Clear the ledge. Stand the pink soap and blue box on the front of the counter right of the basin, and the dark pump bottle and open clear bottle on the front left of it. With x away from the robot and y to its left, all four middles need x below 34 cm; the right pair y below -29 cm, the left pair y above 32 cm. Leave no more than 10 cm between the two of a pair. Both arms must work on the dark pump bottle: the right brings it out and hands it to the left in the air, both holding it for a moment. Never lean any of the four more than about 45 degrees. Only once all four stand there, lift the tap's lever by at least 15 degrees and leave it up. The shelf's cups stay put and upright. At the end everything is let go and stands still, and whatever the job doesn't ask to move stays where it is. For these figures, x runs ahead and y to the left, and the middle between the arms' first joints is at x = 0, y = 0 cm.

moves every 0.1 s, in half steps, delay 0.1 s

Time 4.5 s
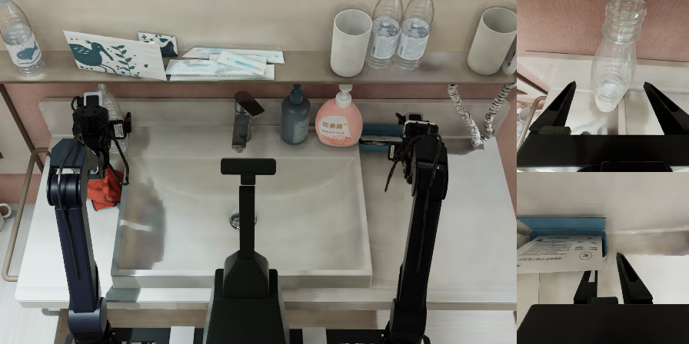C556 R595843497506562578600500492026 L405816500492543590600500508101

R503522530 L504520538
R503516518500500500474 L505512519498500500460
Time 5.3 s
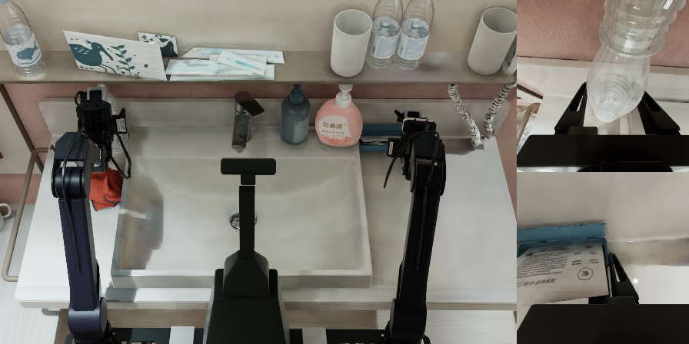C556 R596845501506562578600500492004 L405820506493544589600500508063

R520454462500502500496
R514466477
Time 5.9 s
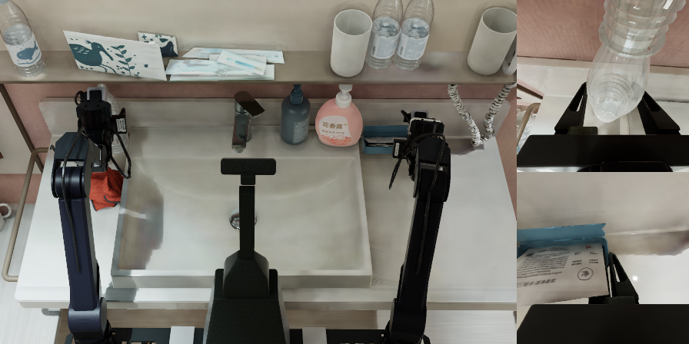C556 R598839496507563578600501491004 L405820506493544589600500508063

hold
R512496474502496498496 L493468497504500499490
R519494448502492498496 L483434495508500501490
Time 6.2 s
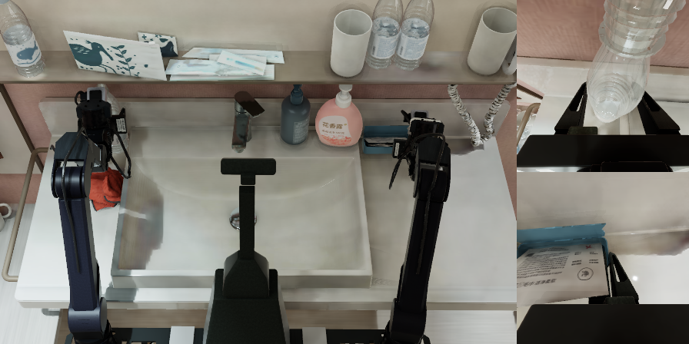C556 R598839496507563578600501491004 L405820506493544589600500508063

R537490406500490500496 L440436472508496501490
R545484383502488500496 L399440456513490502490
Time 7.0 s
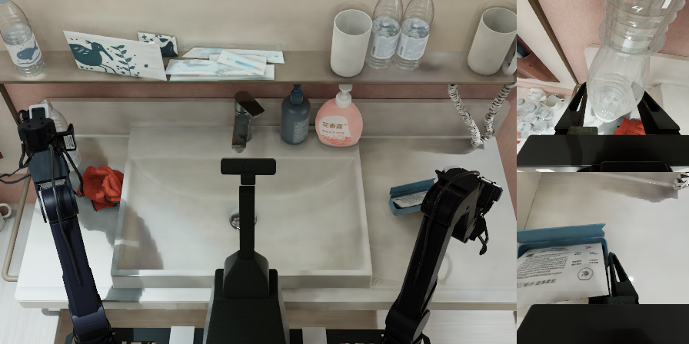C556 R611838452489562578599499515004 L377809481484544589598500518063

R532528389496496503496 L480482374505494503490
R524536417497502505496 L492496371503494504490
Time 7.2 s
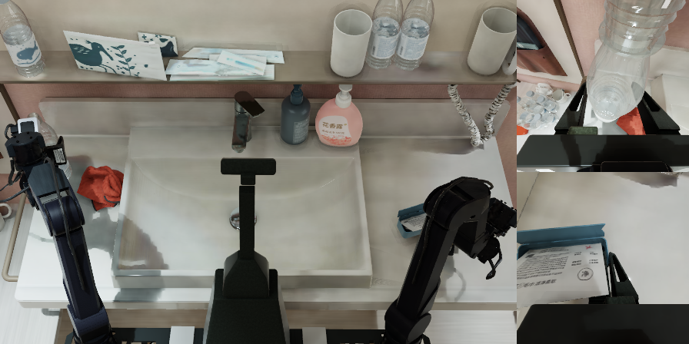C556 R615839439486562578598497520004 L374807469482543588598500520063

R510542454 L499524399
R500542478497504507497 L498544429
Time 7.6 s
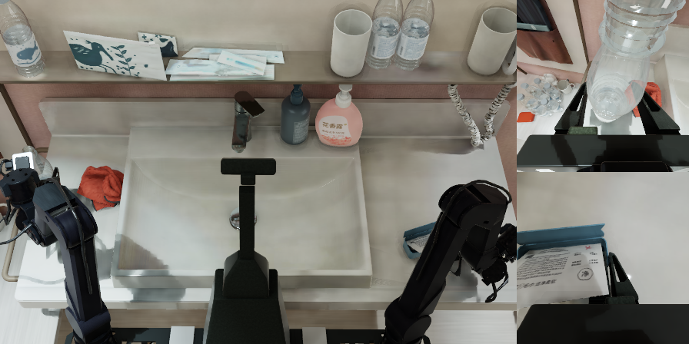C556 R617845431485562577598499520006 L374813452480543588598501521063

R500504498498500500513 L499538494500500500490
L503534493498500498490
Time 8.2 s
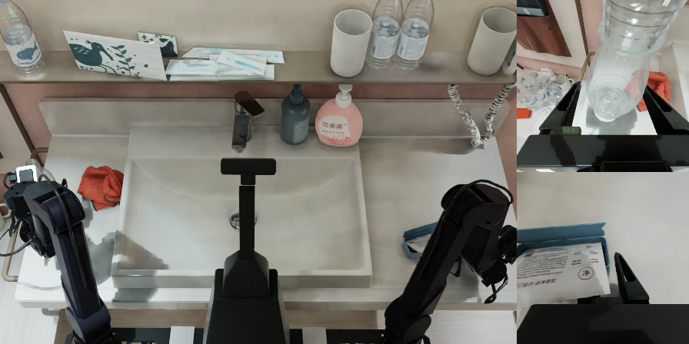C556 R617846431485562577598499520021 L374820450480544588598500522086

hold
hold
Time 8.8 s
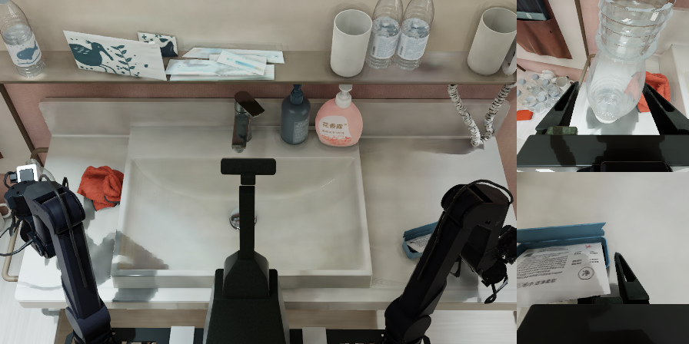C556 R617846431485562577598499520021 L374819451480542588598501522091

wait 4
R503484481 L503482481
R506468464 L508462462
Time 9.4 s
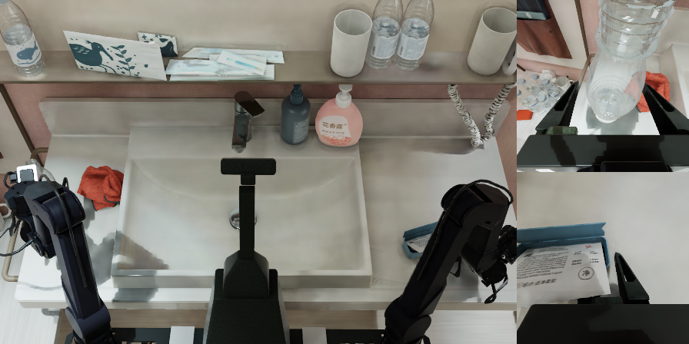C556 R617846431484562577598500521021 L374820450480544588598500522091

R529452454 L519422446500504502500
R550440459 L528400438500508502500
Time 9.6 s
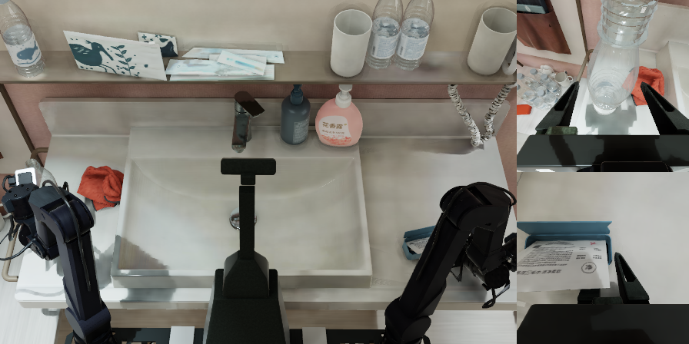C556 R617844426483563575598501522021 L376817445482546587598498521091

R557420476504506499500 L550384461501518506500
R555402491504506501500 L571384486499528506500
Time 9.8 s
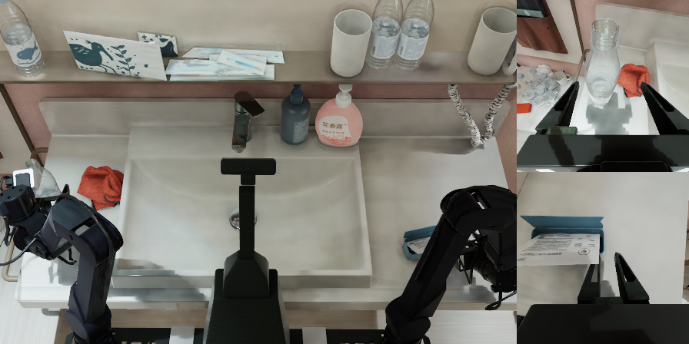C556 R621838422483563576598501521021 L380808439487547587599498516091

R522388512506504499540 L596402506501536504467
R491380530508504499540 L608418514501534504467
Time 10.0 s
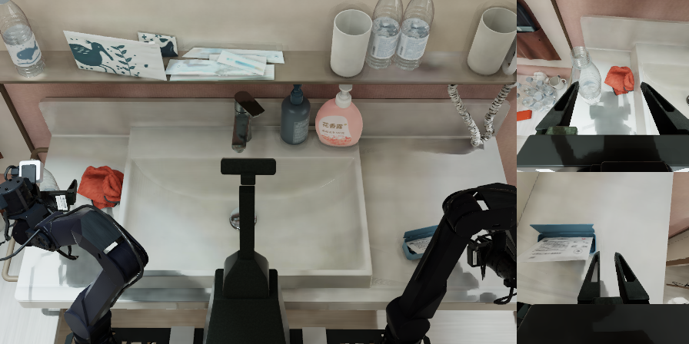C556 R625829422483562576598502520027 L389798438496547588600500505085

R443400548511500496535 L625442519500536502480
R413426560513496494516 L632450522502538502500
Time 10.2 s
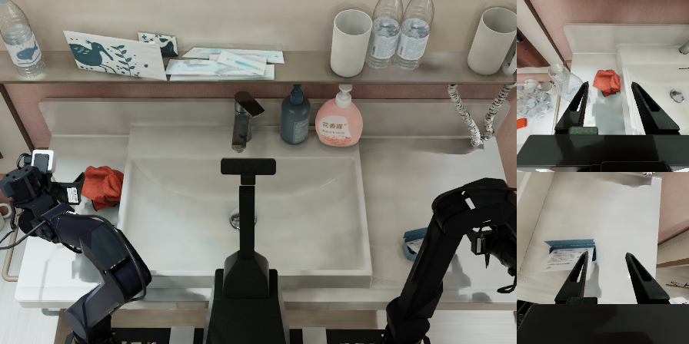C556 R623818425484560578598504517058 L399792440505548587600500495061

R389444564515492493506 L641460518504542499500
R385450562517492493500 L645464516504544499500
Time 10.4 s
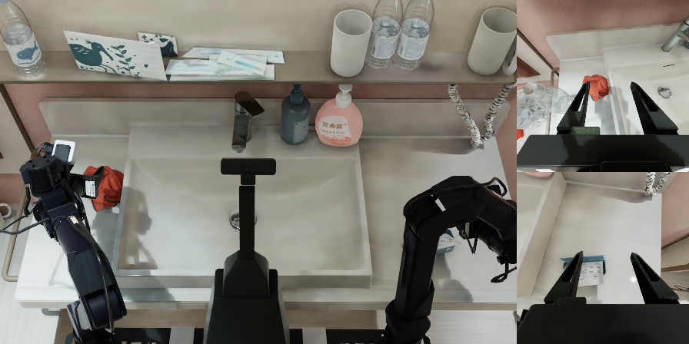C556 R614812431483557580599505516068 L411788442514548587599501484059

R383452561519492491500 L650472513502546498500
R381450561519490493500 L660474511501550496500
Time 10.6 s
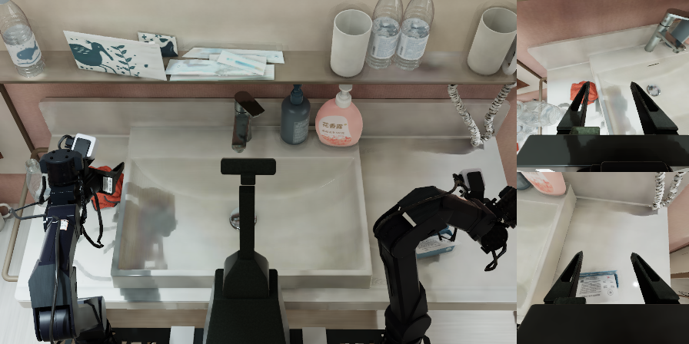C556 R604808438484554582599505516069 L422786443523547585596502473059

R378448559519490495500 L665480506501552496500
R378448559520490499500 L663486502500552498500
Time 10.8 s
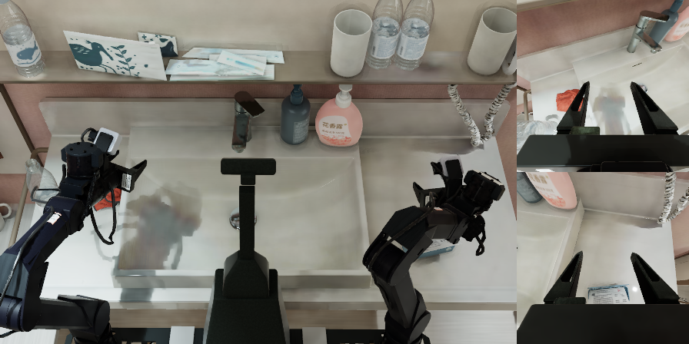C556 R594804444485551585599502516069 L436784445536547581591501459059

R376450560518488501500 L653490502500548498500
R376452560517488503500 L643492504500542498500
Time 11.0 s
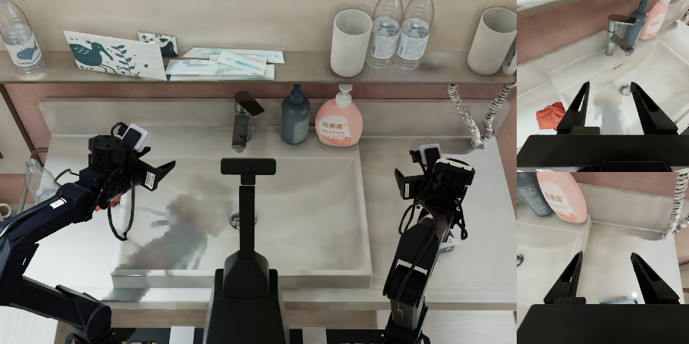C556 R586801449486547587599500516069 L448783445547547575585500447059

R383454573517492505500 L634492503502540498500
R388460582517494505500 L629492504502540500500
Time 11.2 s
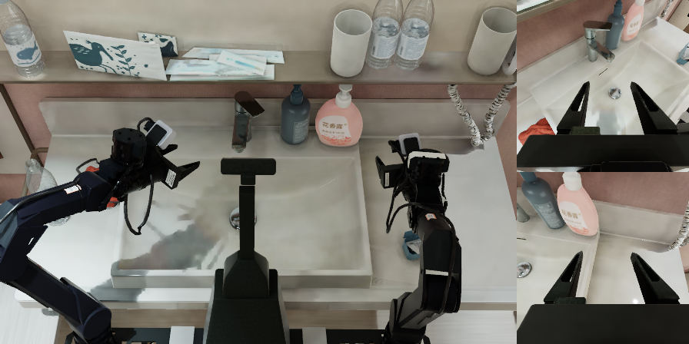C556 R575797454485543589599499517069 L462783445557547567576500435059

R404478592515498506500 L600492501500530500500
R417486597513502506500 L575494499500522498500
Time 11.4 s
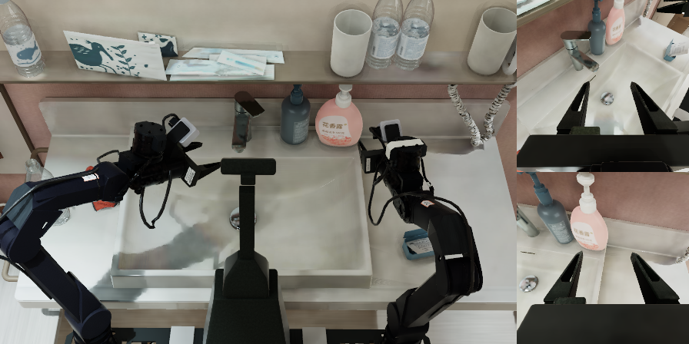C556 R563792465484536592599499517069 L477783446567547558565500424059

R441496581509504505500 L536496500500512498500
R458498562507504503500 L509492505502502500500
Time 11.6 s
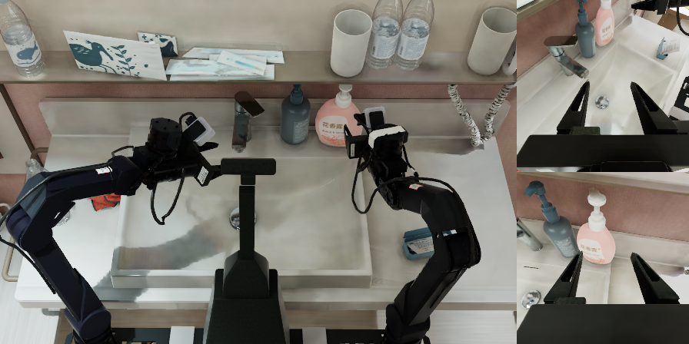C556 R557791474486532594599499515069 L483784445570548553560500420059

R481500532 L499492504
R494496511 L498494502
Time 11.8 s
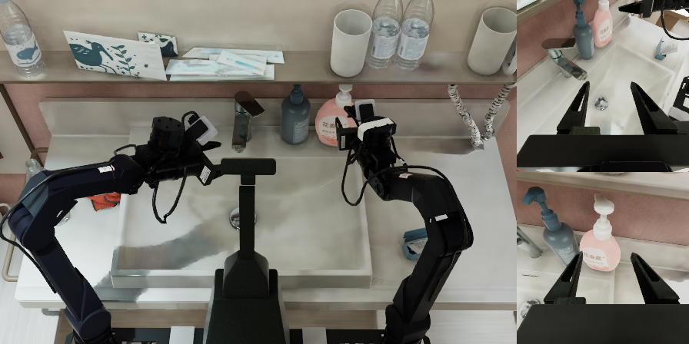C556 R553792479487531594599499514069 L484783446571548552560500420059

L498496500
R502494500 L500496500
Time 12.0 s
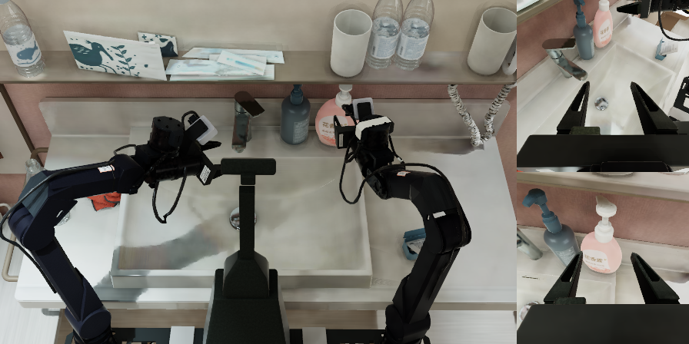C556 R553792479487531594599499514069 L484783446571548552560500420059

R502494500 L500496500
R500494500 L500496500
R500494500 L500496500
R502494500 L500496500
R502494500 L498496500
R502494500 L498496502
R502494500
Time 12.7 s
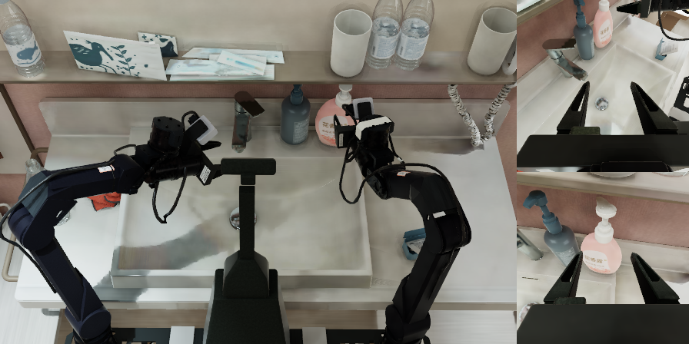C556 R553792479487531594599499514069 L484783446571548552560500420059

R502494500
R500496500
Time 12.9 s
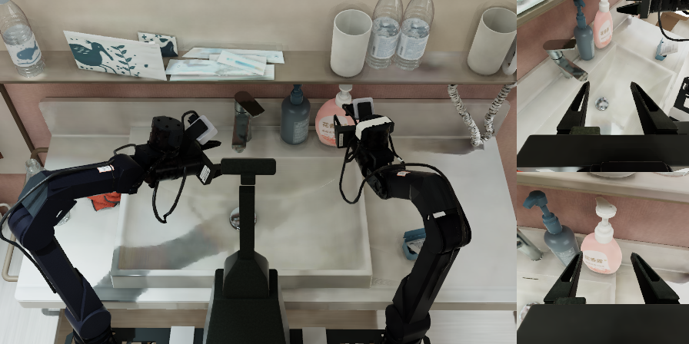C556 R553791479487530594599499514069 L484783446571547553560500420059

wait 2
R497506517
R494512536
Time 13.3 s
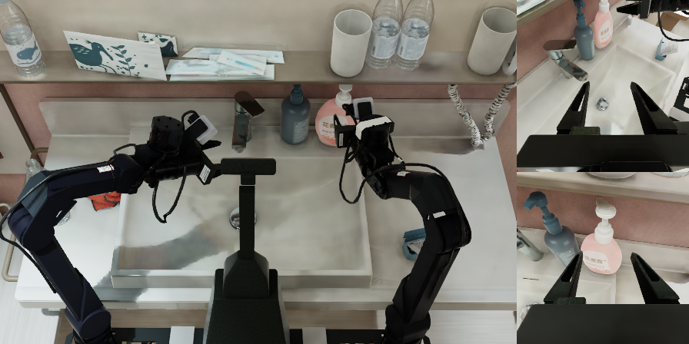C556 R553791480487530595599500514069 L484782446571547553560500420059

R492522558
R490528573
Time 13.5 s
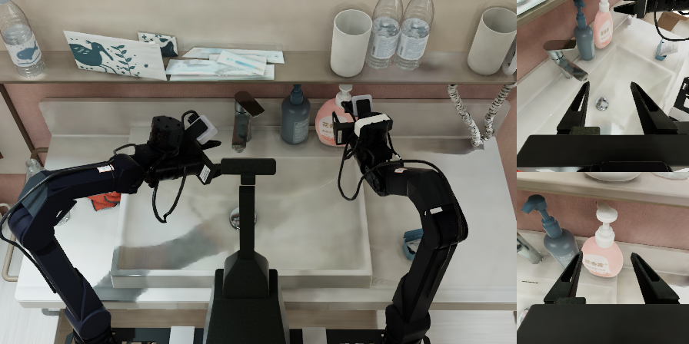C556 R552792483487529595599500514069 L484782446571547553560500420059

R491526568
R494522558
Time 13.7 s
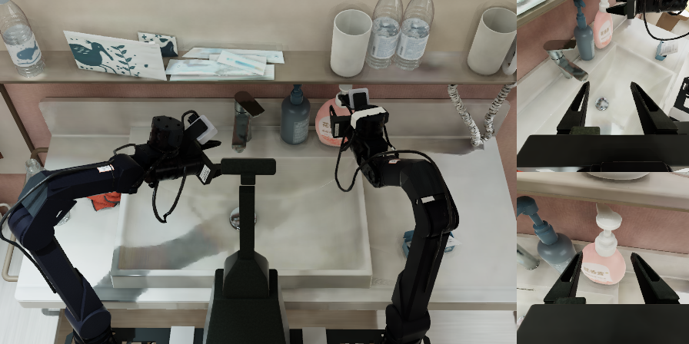C556 R551794490487530595599500514069 L484782446571547553560500420059

R496516547
R497512541
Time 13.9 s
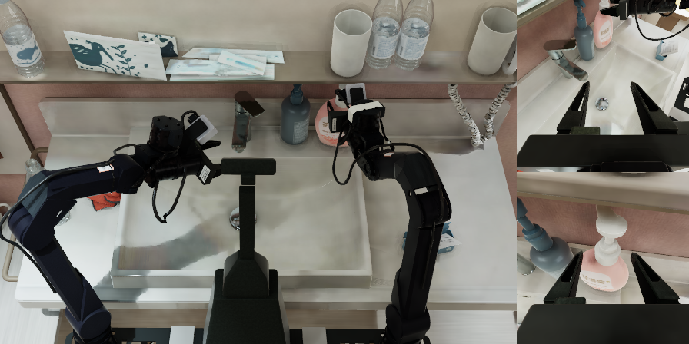C556 R550796495487530594599500514069 L484782446571547553560500420059

R498506525500500500460
R499502508500500500460
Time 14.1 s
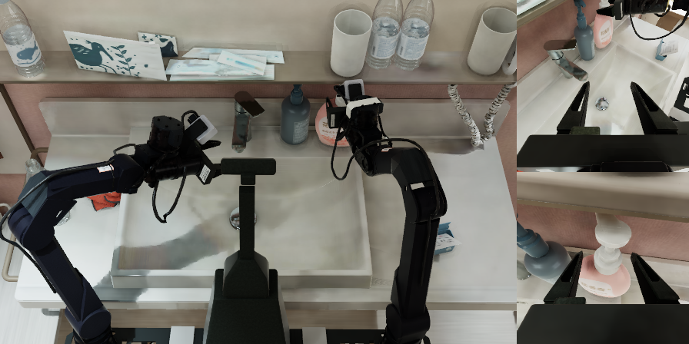C556 R550797498487530595599500514062 L484782446571547553560500420059

R500498502500500500460
R502498500500500500463
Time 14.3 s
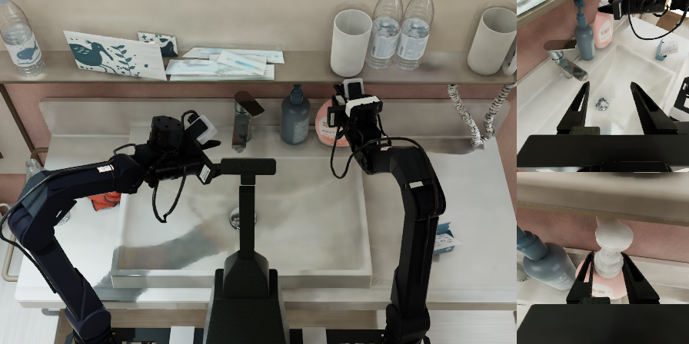C556 R550797499487529595599500514037 L484782446571547553560500420059

R502498502500500500464
R502498502500500500464
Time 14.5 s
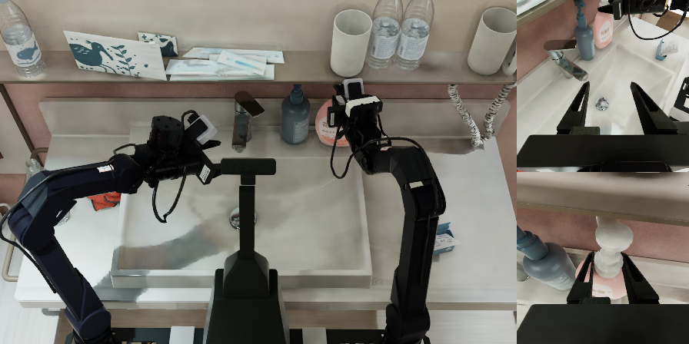C556 R550797499487529595599500514036 L484782446571547553560500420059

R502498502500500500464
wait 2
R502464502509500503490
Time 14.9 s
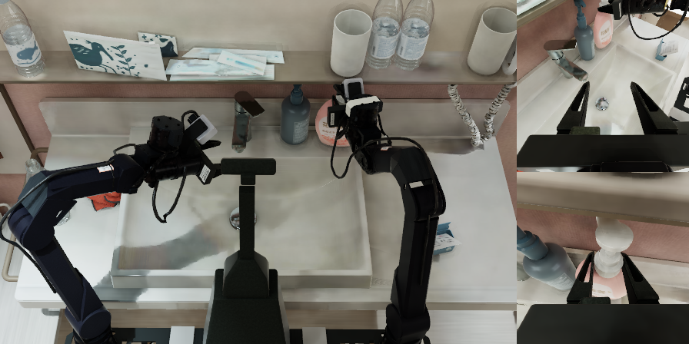C556 R550797499486530595599500514036 L484782446571547553560500420059

R505428503513500504490
R520434464513498502490
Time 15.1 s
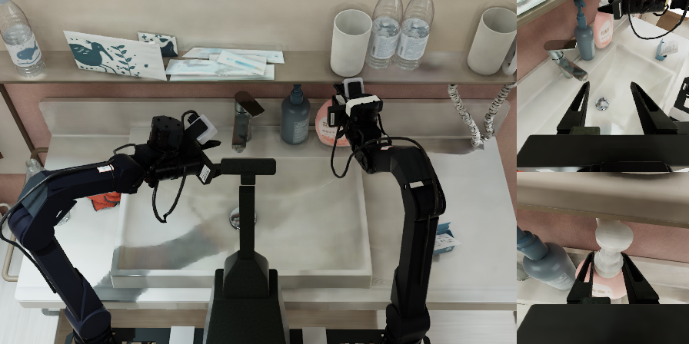C556 R550797499486531594599500514036 L484782446571547553560500420059

R536430425517496503490
R555436395517492503490
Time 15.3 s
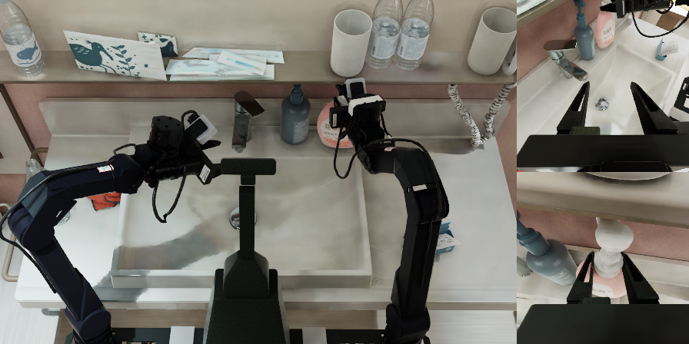C556 R551796495485532594599500516036 L484782446571547553560500420059

R566446387514490502490
R585456392512488500490
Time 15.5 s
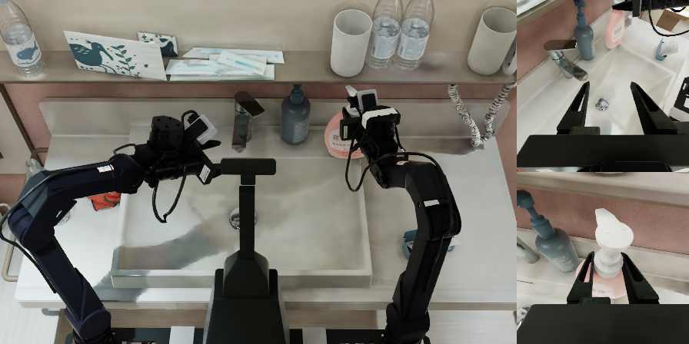C556 R556794484480531593598501520036 L484782446571547553560500420059

R594460399512484500490
R604464407510486496490
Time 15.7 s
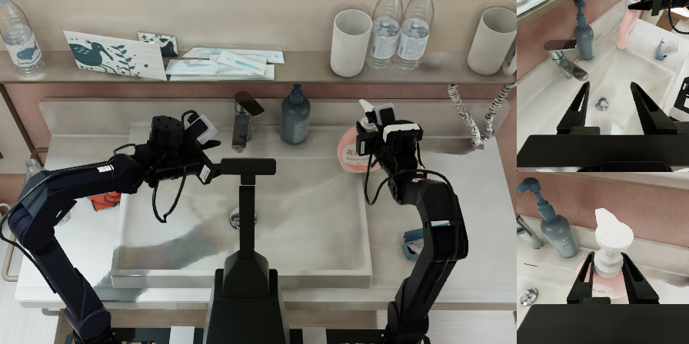C556 R564793474473531591596502528036 L484782446571547553560500420059

R606470411509486494490
R609476414509486492490
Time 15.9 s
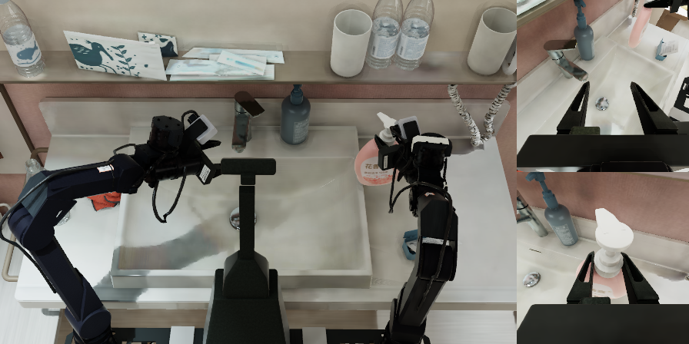C556 R573792464466531589594503535036 L484782446571547553560500420059

R609484416509488490490
R589518438505492491490
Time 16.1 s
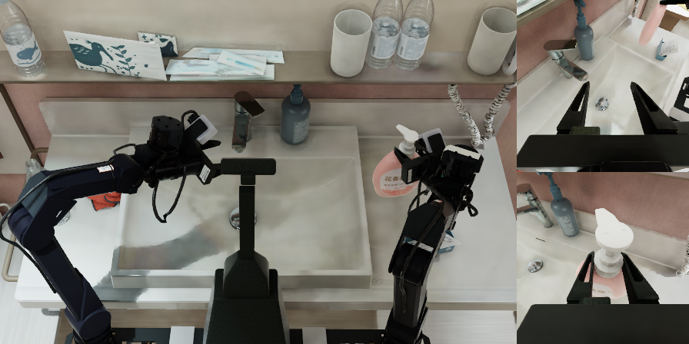C556 R583791455459529586591502542036 L484782446571547553560500420059

R568550460503498493490
R535578480
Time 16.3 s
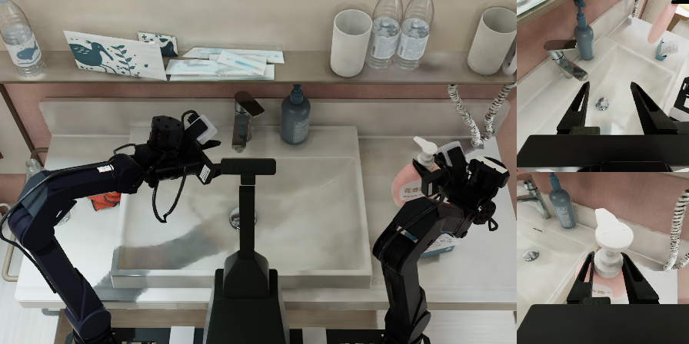C556 R591793449458529586590498545036 L484782446571547553560500420059

R515590493
R500574500
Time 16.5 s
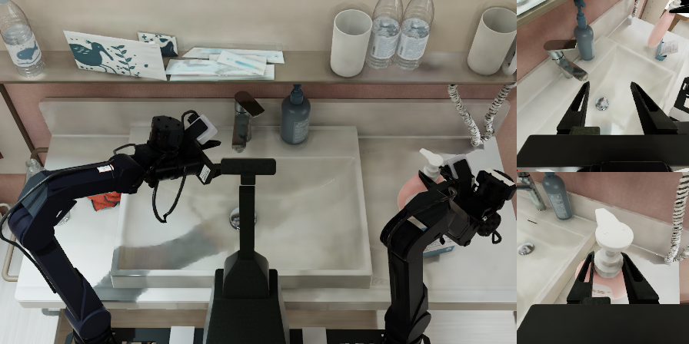C556 R595802448459530586590498543036 L484782446571547553560500420059

R496560501
R498546502498498502490
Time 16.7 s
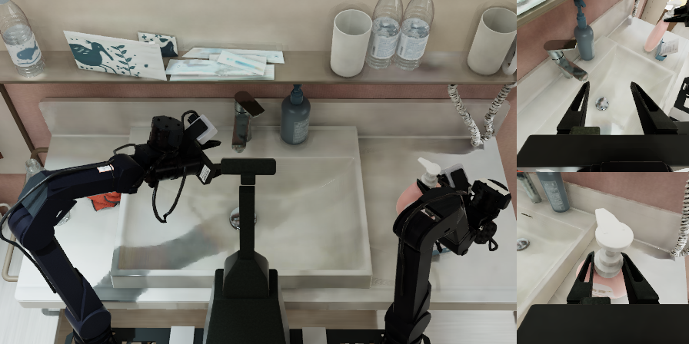C556 R595808447459530586590499543036 L484782446571547553560500420059

R505540503496500503490
R503518504498498500538
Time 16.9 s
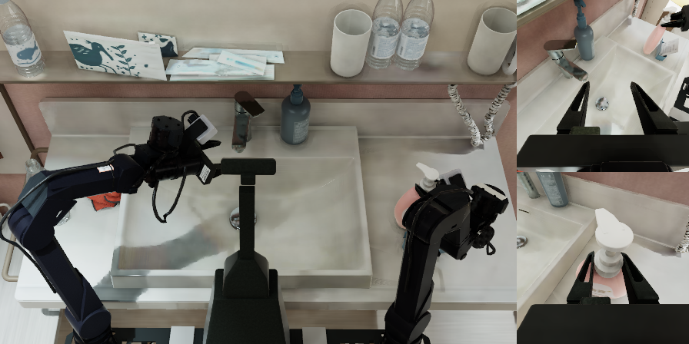C556 R595813448459530586590499543036 L484782446571547553560500420059

R500510500498500502538
R500506500498500502532
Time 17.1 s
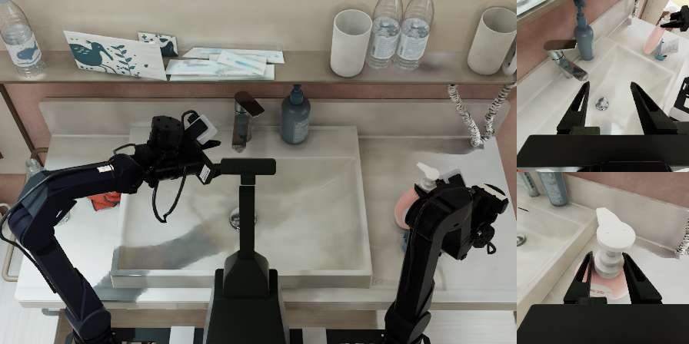C556 R595814448458530586590499544051 L484782446571547553560500420059

R498502500500500500513
hold
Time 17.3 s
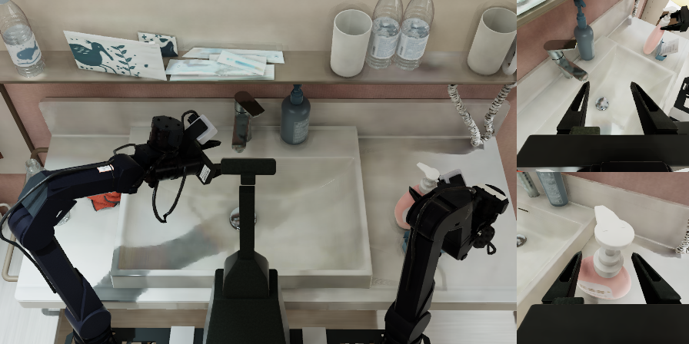C556 R596814448458530586590499544072 L484782446571547553560500420059

R498502498
R496502499
